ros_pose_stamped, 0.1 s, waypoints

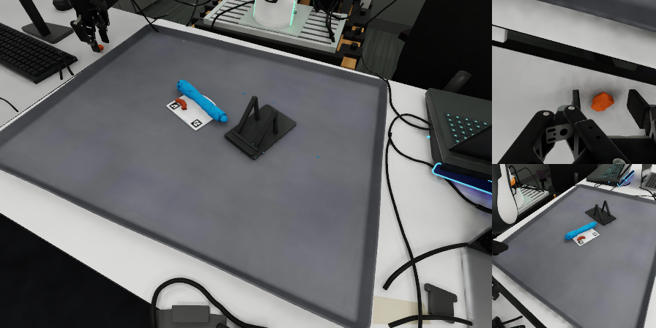R 437 -414 6, 4 -13 -99, 97 26 1, 54. Camera 903 304 414, -52 -23 -83, -43 90 2
pose: {position: {x: 0.4366, y: -0.4136, z: 0.0062}, orientation: {x: 0.608, y: 0.791, z: -0.037, w: 0.055}}
gripper: {position: 0.0540}

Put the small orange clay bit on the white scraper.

pose: {position: {x: 0.4375, y: -0.4177, z: -0.0004}, orientation: {x: 0.601, y: 0.796, z: -0.043, w: 0.055}}
gripper: {position: 0.0534}
